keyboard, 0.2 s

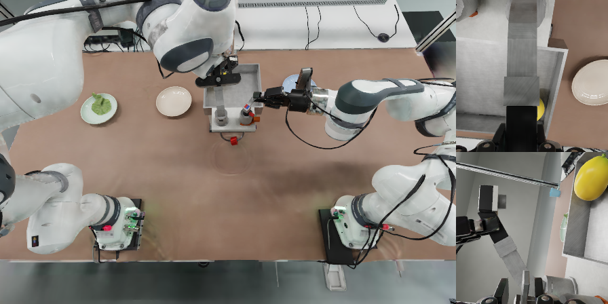R 98 573 421, -97 13 19, 17 96 21, 26. L -45 519 487, -3 92 39, -99 2 -12, 28. Camera 937, -1 94 35, 100 1 0

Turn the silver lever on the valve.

R> a1 L> x28
